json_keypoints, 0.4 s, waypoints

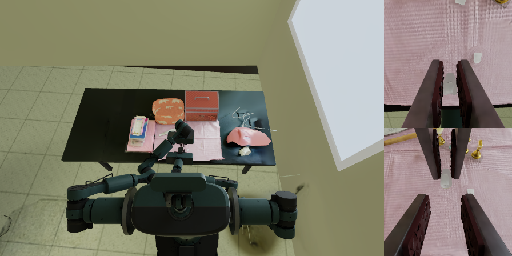R 399 30 72, 70 -5 -71, -6 -100 1, 21. L 446 27 60, 0 -2 -100, -5 -100 2, 9. Camera -102 -40 1308, 48 0 -88, 1 -100 0
{"right": {"points": [315.1, 35.5, 157.5, 400.7, 50.5, 72.2, 398.3, 9.5, 72.5]}, "left": {"points": [446.5, 29.5, 180.2, 445.8, 12.9, 60.5, 447.2, 41.6, 60.0]}}

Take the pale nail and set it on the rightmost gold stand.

{"right": {"points": [322.2, 37.0, 156.1, 407.9, 51.8, 70.9, 405.5, 10.8, 71.2]}, "left": {"points": [446.6, 29.7, 180.0, 446.0, 15.6, 60.3, 447.2, 39.3, 59.8]}}
